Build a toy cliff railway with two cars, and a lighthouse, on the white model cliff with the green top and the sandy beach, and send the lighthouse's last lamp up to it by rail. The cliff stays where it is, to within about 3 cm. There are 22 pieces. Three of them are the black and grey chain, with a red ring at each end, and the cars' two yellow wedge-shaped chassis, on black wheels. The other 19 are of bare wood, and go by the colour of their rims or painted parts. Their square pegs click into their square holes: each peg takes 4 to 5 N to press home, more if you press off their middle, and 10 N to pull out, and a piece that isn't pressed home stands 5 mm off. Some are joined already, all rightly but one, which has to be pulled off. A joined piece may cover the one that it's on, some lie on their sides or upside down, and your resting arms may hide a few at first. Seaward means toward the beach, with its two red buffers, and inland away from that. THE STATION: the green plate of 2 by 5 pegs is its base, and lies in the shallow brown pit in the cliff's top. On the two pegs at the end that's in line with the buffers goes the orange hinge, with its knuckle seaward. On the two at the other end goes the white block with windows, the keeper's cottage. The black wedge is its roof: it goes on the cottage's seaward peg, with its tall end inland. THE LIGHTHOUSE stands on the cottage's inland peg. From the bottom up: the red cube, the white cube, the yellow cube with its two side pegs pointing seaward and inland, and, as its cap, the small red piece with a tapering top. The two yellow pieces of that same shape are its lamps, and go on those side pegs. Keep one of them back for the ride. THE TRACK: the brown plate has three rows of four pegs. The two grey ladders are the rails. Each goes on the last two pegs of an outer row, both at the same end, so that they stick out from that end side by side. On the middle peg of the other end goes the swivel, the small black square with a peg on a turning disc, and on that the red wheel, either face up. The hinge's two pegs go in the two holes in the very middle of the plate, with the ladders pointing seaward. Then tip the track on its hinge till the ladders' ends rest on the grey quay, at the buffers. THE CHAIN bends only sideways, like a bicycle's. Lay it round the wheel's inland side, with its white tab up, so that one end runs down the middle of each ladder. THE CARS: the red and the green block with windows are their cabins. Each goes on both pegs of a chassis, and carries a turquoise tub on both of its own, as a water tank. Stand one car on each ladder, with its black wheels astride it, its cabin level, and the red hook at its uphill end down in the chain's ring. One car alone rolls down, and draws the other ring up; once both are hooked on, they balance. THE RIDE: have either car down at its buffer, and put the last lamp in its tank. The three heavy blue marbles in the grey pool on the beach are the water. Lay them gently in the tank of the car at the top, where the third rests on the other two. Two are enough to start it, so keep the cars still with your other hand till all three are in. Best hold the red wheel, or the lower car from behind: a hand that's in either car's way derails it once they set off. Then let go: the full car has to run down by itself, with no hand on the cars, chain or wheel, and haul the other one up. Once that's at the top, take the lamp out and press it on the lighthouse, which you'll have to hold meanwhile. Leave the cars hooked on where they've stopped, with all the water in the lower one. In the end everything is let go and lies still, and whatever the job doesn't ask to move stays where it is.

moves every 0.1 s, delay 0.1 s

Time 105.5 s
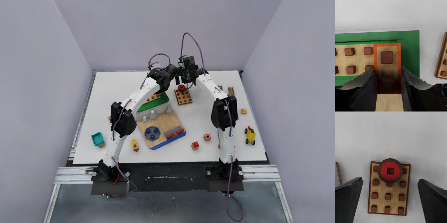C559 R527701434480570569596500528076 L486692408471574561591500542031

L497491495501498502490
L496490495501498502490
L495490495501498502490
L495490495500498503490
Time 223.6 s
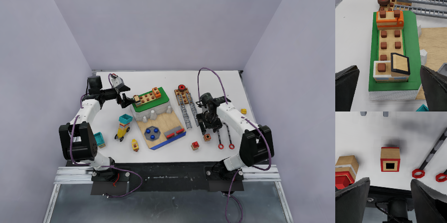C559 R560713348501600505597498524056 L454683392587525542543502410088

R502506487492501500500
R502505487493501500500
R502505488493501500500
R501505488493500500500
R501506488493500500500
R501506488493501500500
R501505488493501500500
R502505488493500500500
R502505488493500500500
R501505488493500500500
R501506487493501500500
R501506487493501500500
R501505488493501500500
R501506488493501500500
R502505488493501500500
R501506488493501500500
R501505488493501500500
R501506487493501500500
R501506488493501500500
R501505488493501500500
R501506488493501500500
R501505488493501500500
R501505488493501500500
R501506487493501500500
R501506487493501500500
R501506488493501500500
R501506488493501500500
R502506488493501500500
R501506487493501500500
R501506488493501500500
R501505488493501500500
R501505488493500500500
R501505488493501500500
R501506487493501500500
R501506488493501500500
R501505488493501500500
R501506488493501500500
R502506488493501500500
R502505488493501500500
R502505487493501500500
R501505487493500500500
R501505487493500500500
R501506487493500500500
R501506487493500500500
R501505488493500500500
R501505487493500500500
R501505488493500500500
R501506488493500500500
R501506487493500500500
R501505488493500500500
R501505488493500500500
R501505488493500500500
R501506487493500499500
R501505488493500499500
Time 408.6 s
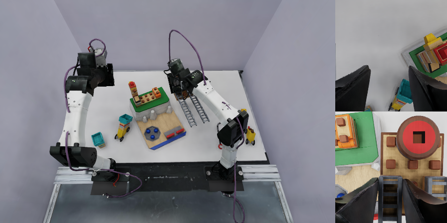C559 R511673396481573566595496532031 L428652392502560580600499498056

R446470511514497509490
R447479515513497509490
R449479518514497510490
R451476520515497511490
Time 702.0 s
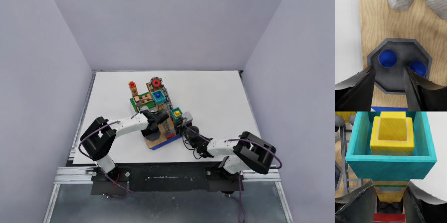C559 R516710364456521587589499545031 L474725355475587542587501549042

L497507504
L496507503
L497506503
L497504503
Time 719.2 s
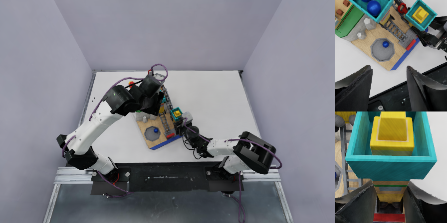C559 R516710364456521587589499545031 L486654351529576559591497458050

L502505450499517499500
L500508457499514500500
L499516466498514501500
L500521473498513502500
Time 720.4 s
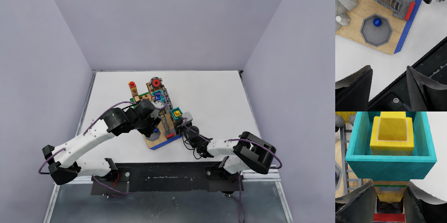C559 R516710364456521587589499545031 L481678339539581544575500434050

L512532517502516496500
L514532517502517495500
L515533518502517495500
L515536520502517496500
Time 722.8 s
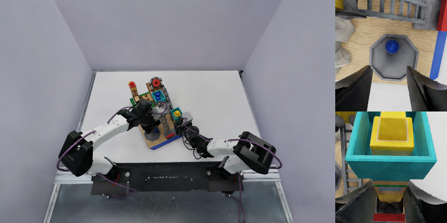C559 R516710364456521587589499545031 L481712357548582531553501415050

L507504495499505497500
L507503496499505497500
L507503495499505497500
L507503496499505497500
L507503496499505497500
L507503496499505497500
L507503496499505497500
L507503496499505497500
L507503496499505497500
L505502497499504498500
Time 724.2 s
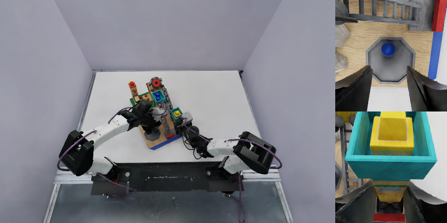C559 R516710364456521587589499545031 L483712356551581528549499413050

hold
L501502499
L501504500
L502510501
L503515502
L504519504
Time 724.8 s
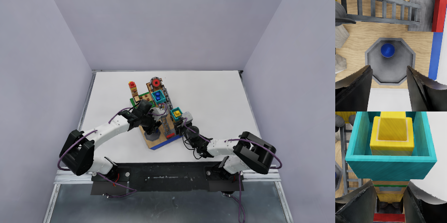C559 R516710364456521587589499545031 L483714356552581528549499413050

L504520505
L505517505
L505515505
L505508504
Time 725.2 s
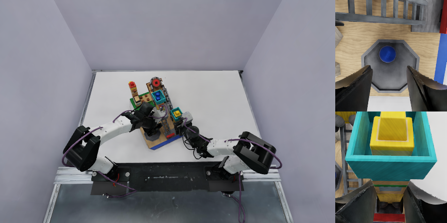C559 R516710364456521587589499545031 L484721356551582527549498413050

L505507504
L505506503
L504508502
L503506501
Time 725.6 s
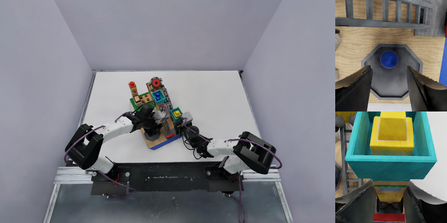C559 R516710364456521587589499545031 L484723357552581528549499413050

L503506501
L503506501
L503506501
L502506500
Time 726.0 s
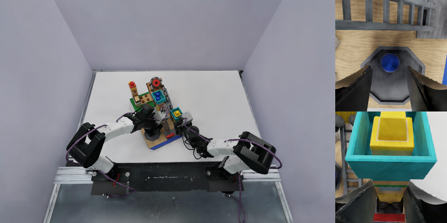C559 R516710364456521587589499545031 L485725358552581528549499413050

L503504500
L502501500
hold
hold
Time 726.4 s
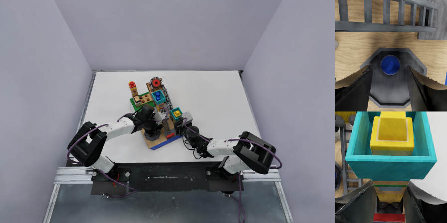C559 R516710364456521587589499545031 L485727358552581528549499413050

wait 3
L502499499
L504498499
L504498499
L503498499
L502498501
L501498501
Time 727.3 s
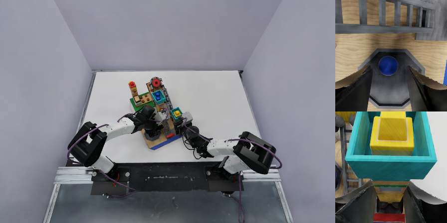C559 R516710364456521587589499545031 L485727357552581528548499412050

L501498501
L501498501
L502498501
L501498501
L501498501
L501498501
L501498502
L501498501
L501498501
L501498502
L501498502
L501498502
L501498502
L501498502
L501498502
L501498502
L501498502
L501497502
L500497502
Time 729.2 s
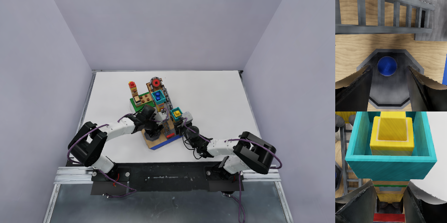C559 R516710364456521587589499545031 L486727357552581527549498413050

L500498502
L500498502
L500497502
L500497502
L500497502
L500497502
L500498501
L500498501
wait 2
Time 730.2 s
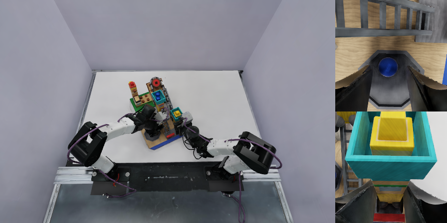C559 R516710364456521587589499545031 L486726358552581528549499413050

hold
L500499500500500500463
L500499500500500500463
L500500500500500500473
L500499500500500500487
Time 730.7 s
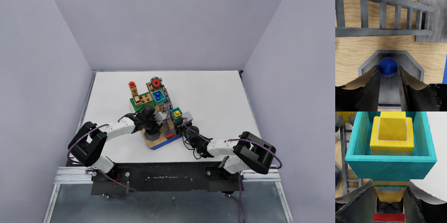C559 R516710364456521587589499545031 L486726358552581528549499413027

L500500500500500500487
L500499500500500500487
L500496500
L500494500
L500485500
L501476501
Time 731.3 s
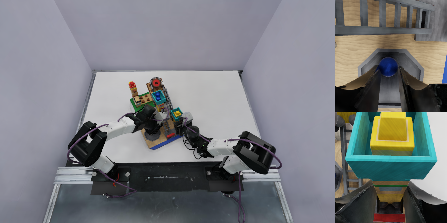C559 R516710364456521587589499545031 L486726357551582527549498413027

L501462500
L501451498502499498490
L498441490503499497490
L496438483502498497490
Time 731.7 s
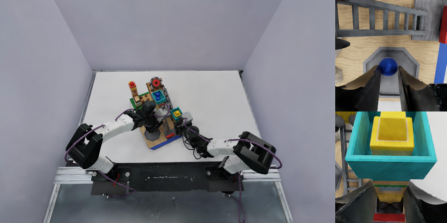C559 R516710364456521587589499545031 L486717358551581528549499413027

L493436472501498498490
L491435467499497499490
L489435463499496499490
L487435462499495499490
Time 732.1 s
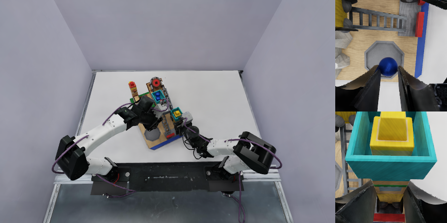C559 R516710364456521587589499545031 L487699353554579531550500413027

L485438462498494500490
L485439462498494500490
L485443465498494500490
L484447466498494501490
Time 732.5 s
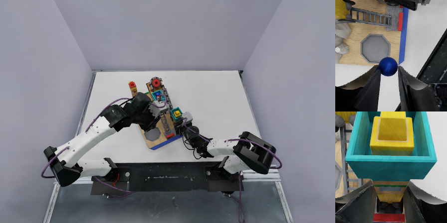C559 R516710364456521587589499545031 L486675342556576533552500415027

L484452469498494501490
L484455471499494501490
L486460475499494501490
L487466478498494502490
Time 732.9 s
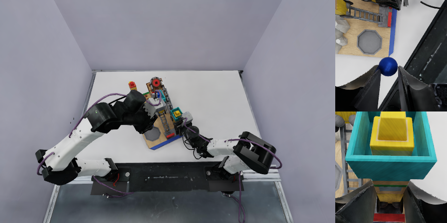C559 R516710364456521587589499545031 L484657332557574535554499416027

L490474489498492503490
L492479497499490503490
L496491516499486502490
L501498530500482502490
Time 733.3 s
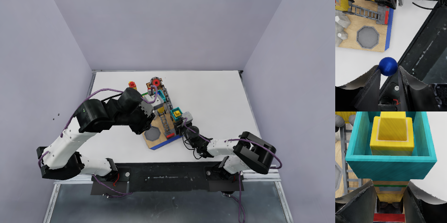C559 R516710364456521587589499545031 L482647328556574537557498418027

L504506543501480501490
L506508550502479500490
L508508553503480498490
L508502541504485496490
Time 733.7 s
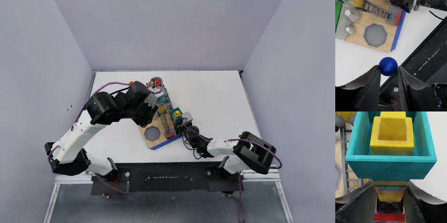C559 R516710364456521587589499545031 L483649336546578543569499428027

L511502542505485496490
L512503544505485496490
L512505552505482497490
L510503545505485497490
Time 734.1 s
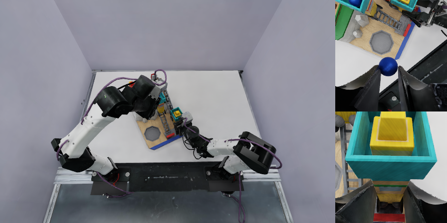C559 R516710364456521587589499545031 L485652347539578550579499439027

L510501546506484496490
L509498545507484495490
L509496548508483495490
L508496544507485496490
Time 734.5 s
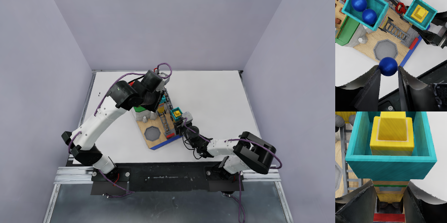C559 R516710364456521587589499545031 L488656358531578555587500450027

L507498540507486497490
L504496534506488496490
L502494531507489496490
L501493529506490496490
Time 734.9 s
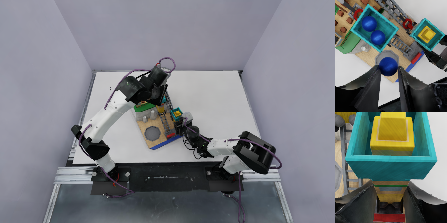C559 R516710364456521587589499545031 L491658367525577558591501459027

L502493526506491497490
L502494523506492497490
L500494519505493498490
L499495518505494498490
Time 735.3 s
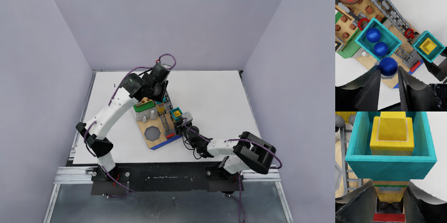C559 R516710364456521587589499545031 L492658372522576561594501465027

L499494519505493498490
L499495519505493498490
L499495518505494498490
L498495515505495499490
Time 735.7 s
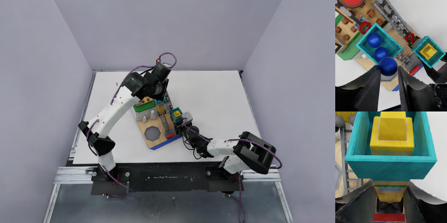C559 R516710364456521587589499545031 L492659374520576562595501468027

L497494513505496498490
L497493513505496498490
L498493512505496498490
L498493512505496498490
L498493511505497498490
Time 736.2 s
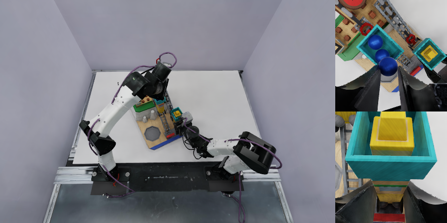C559 R516710364456521587589499545031 L492659375519576563595501469027

L498493511505497498490
L498493511505497498490
L498493511504497498490
L498493511504497498490
L498493511504497498490
L498494510504497499490
L497495510504497499490
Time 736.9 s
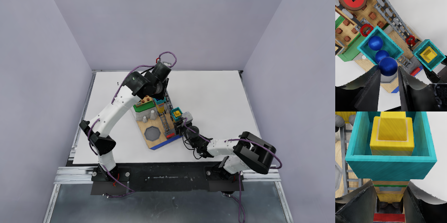C559 R516710364456521587589499545031 L492659375520575563595500470027

L498495509504497499490
L498495508504498499490
L499496508504498499490
L499496508503498499490
L499496508503498499490
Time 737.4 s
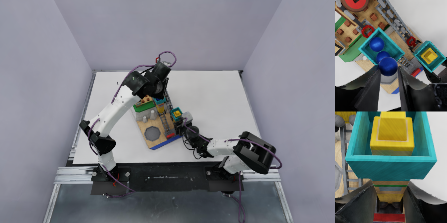C559 R516710364456521587589499545031 L492658376519575564596501471027

L498496507503498499490
L498496507503498499490
L498496507503498499490
L498496507503498499490
L498496507503498499490
L499496506503498499490
L500497504
L500498502
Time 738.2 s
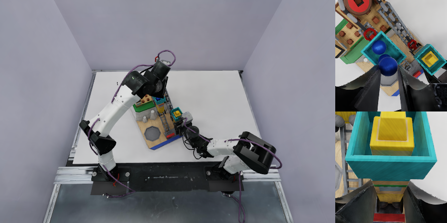C559 R516710364456521587589499545031 L492658377519573565596501472027

hold
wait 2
L500502501
L500504502
L501510505501498499490
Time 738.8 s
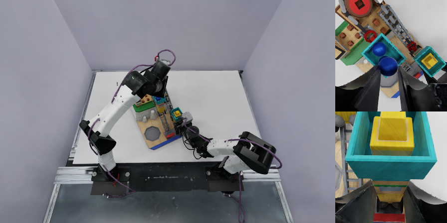C559 R516710364456521587589499545031 L492657378519572566596500472027

L501515507
L500514505500497500490
L499507503502498498490
L499504502502498498490
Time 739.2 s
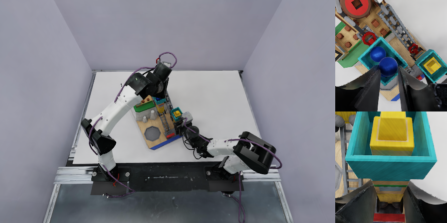C559 R516710364456521587589499545031 L493662380517574566596501474027

L498506501
L498504499
L498503499
L497503497
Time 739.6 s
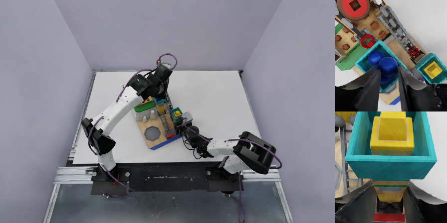C559 R516710364456521587589499545031 L493665381516573566597501475027

L496500496
L496501497
L496502497
L496502496
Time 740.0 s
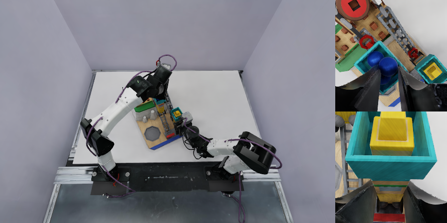C559 R516710364456521587589499545031 L493666381517572567597500475027

L496501496
L496501496
L496501496
L496501497
L496501497
L497501497
L496501497
L496502497
L496502497
L496502497
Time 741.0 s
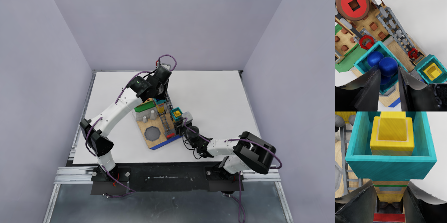C559 R516710364456521587589499545031 L493666381518572568597499475027

L497502497
L497502497
L497501497
L497501497
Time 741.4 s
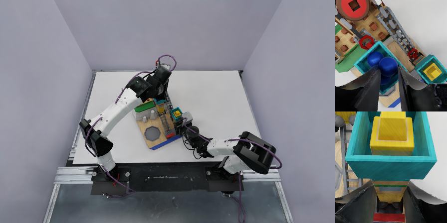C559 R516710364456521587589499545031 L493666381518571568597499475027

L496501497
L496501497
L497501497
L497502497
L496501497
L497501497
L497502497
L496502497
L497501497
L496502495
L495503494
L495503494
L495503494
L496502496
L497502497
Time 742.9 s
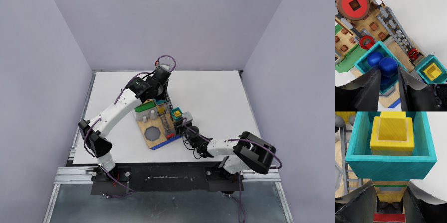C559 R516710364456521587589499545031 L493666381518571568597499476027

L497502497
L497502497
L497502497
L497502496
L497502496
L497502497
L497502497
L497502497
L497502497
L497502497
L497502497
L497502497
L497502497
L498502497
L498501497
L498502497
L498502498
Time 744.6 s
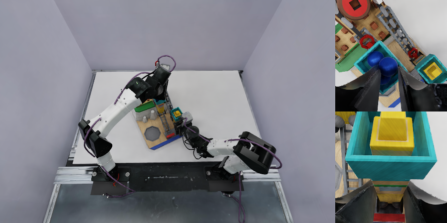C559 R516710364456521587589499545031 L493666381518571568597499476027

L498501498
L498501498
L498501498
L499502498
L498502498
L499501498
L499501498
L499501498
L499502499
L499502499
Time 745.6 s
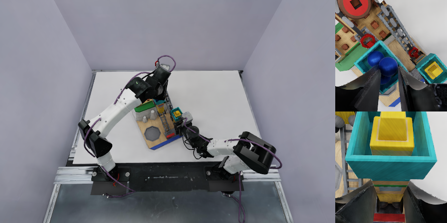C559 R516710364456521587589499545031 L492666381518571568597499476027

L500502499500501500514
L500502499500501500510
L500502499500501500509
hold
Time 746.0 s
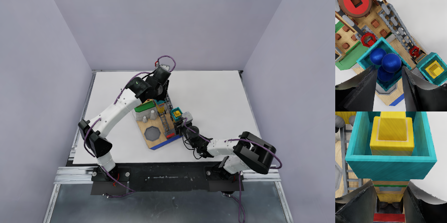C559 R516710364456521587589499545031 L492666380517572567597500476037

hold
hold
L502499501
L503497501
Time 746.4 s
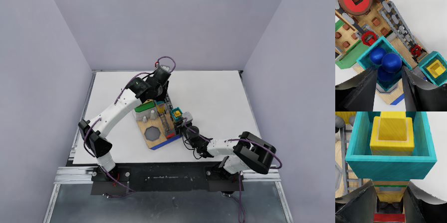C559 R516710364456521587589499545031 L492667380516573567597500476037

L503497501
L503497502
L503497502
L503497502
L503497502
L503497502
L503497502
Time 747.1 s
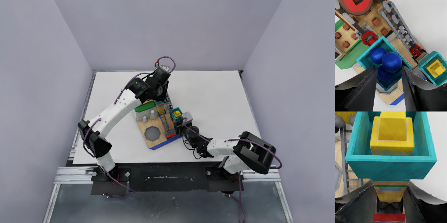C559 R516710364456521587589499545031 L492667380517572567597500476037

L503498501
L502498501
hold
hold
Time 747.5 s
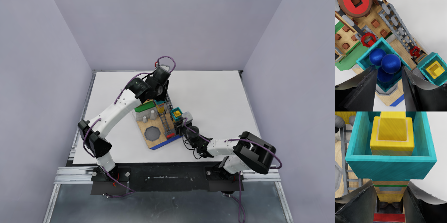C559 R516710364456521587589499545031 L492667380517572568597500476037

hold
L501497499
L501494499
L501487498
L501480498
L500474497
L500477496
L500487495495500504500
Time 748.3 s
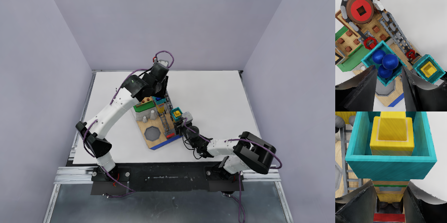C559 R516710364456521587589499545031 L492657380520567571597497475037

L499494494494500506500
L499498494493500506500
L498500492494500506500
L497503494494500505500
